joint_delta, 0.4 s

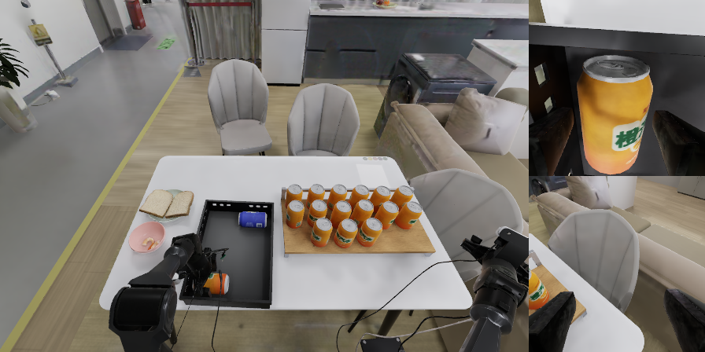R joints -45 62 -50 0 18 0, 247 -543 291, 61 -67 -44, -73 -69 4, 83. L joints 2 94 -49 -14 54 -80, 251 253 51, -7 -17 -98, 100 -2 -7, 77. Camera -82 75 895, 70 0 -71, 1 -100 1

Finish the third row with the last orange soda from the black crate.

R500500500500500500499 L493539488502505498499
